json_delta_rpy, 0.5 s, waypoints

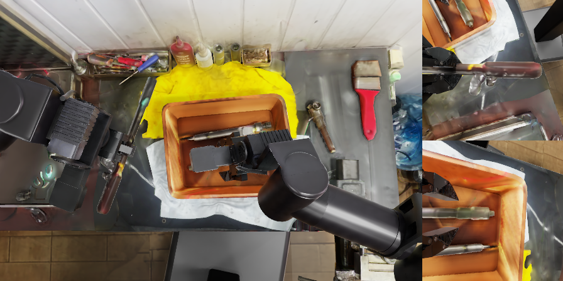R 334 84 49, -12 32 -94, 94 35 1, 50. L 315 306 147, -2 1 -100, 14 99 1, 10. Camera 300 53 858, 10 9 -99, 20 -98 -7

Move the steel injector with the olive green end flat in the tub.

{"right": {"position": {"x": -1.3, "y": -0.3, "z": -18.6}, "rotation": {"roll": -0.1, "pitch": 0.2, "yaw": 0.0}, "grip": 0.08}, "left": {"position": {"x": -0.1, "y": -0.2, "z": -0.1}, "rotation": {"roll": 0.1, "pitch": 0.0, "yaw": 0.0}, "grip": 0.00}}
